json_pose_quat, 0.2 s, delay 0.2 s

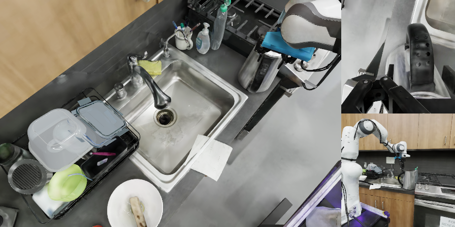R 545 -186 344, -1 1 -100, 92 40 -1, 71. Camera 371 430 977, 34 -29 -89, -64 -77 1
{"arm": {"position": [0.545, -0.186, 0.344], "rotation": [0.005, -0.549, -0.836, 0.000], "gripper": 0.071}}

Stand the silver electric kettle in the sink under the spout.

{"arm": {"position": [0.554, -0.195, 0.313], "rotation": [0.000, -0.547, -0.837, 0.000]}}
